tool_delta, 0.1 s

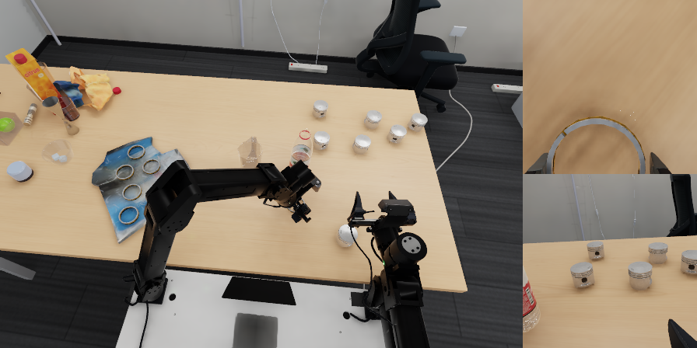R 307 714 385, -6 3 100, 99 10 6, 87. L 109 835 423, 35 91 23, 56 0 -83, 58. Camera 867, 1 84 54, 100 -1 0

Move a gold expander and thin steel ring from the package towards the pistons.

L510512505498500504488
